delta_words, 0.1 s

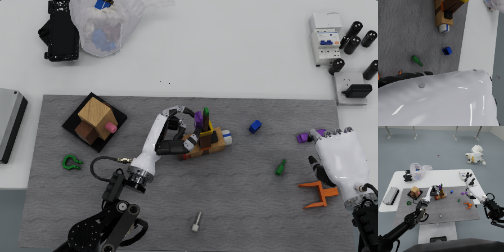R 258 780 248, -48 77 41, -15 -54 83, 30, tips -56 112 185, -63 167 204, -63 120 151, -83 124 141, -103 129 132. L 18 764 304, 91 -33 24, -25 1 97, 20, tips 37 116 187, 39 174 198, 43 127 147, 64 131 139, 85 135 132. Camera 977, 0 93 36, 100 0 0

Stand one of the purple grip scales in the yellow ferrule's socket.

R right 0 tipaway 0 open 4t500501500i500499500m500500500 L down 3 away 2 tipaway 0 close 20t500500500m500500500
